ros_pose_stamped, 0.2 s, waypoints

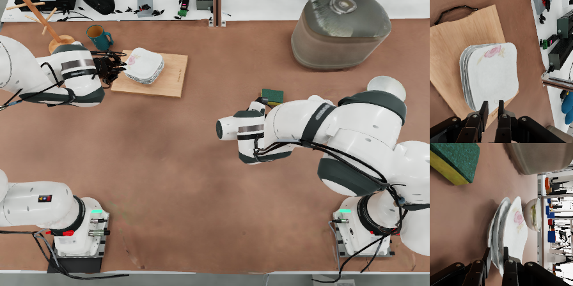R 381 -304 67, 31 -87 -39, 6 -39 92, 20. L 573 390 178, 60 -42 -69, 60 -34 73, 18. Camera -92 7 1032, 36 1 -93, 0 -100 -1
right_pose: {position: {x: 0.3814, y: -0.3036, z: 0.0670}, orientation: {x: 0.825, y: 0.111, z: 0.112, w: 0.542}}
right_gripper: {position: 0.0204}
left_pose: {position: {x: 0.5730, y: 0.3904, z: 0.1781}, orientation: {x: 0.799, y: 0.452, z: 0.171, w: 0.358}}
left_gripper: {position: 0.0178}

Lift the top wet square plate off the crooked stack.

right_pose: {position: {x: 0.3809, y: -0.3023, z: 0.0665}, orientation: {x: 0.825, y: 0.113, z: 0.111, w: 0.543}}
right_gripper: {position: 0.0203}
left_pose: {position: {x: 0.5687, y: 0.3912, z: 0.1808}, orientation: {x: 0.801, y: 0.449, z: 0.169, w: 0.358}}
left_gripper: {position: 0.0182}
